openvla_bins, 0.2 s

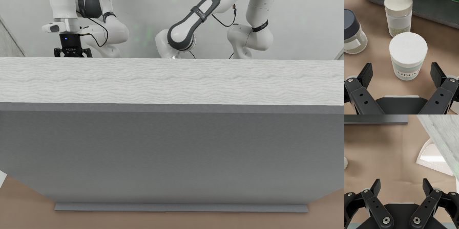R -417 -182 893, -1 91 42, -100 -1 0, 87. L 72 -57 970, 35 94 6, -90 35 -26, 88. Camera 879, 1 -60 -80

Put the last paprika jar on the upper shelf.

128 128 128 128 128 128 255 128 128 128 128 128 128 255
